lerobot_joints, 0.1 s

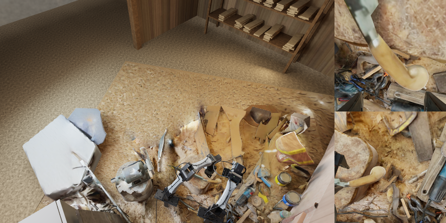R joints -13 77 97 -83 -5 -10, 275 -240 329, 47 -1 -88, -1 -100 0, 98. L joints -38 125 108 -73 16 -112, 304 -106 112, -17 -22 -96, 95 -29 -10, 53. Camera -429 22 1846, 57 23 -79, 37 -93 0
{"right_j1.pos": -12.5, "right_j2.pos": 76.6, "right_j3.pos": 97.2, "right_j4.pos": -83.1, "right_j5.pos": -5.3, "right_j6.pos": -10.4, "right_grip.pos": 100, "left_j1.pos": -38.4, "left_j2.pos": 124.7, "left_j3.pos": 108.1, "left_j4.pos": -72.9, "left_j5.pos": 16.2, "left_j6.pos": -112.4, "left_grip.pos": 54}

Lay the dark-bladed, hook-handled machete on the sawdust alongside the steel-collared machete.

{"right_j1.pos": -12.5, "right_j2.pos": 76.6, "right_j3.pos": 97.2, "right_j4.pos": -83.1, "right_j5.pos": -5.3, "right_j6.pos": -10.4, "right_grip.pos": 100, "left_j1.pos": -39.2, "left_j2.pos": 125.6, "left_j3.pos": 104.9, "left_j4.pos": -72.0, "left_j5.pos": 14.8, "left_j6.pos": -113.6, "left_grip.pos": 55}
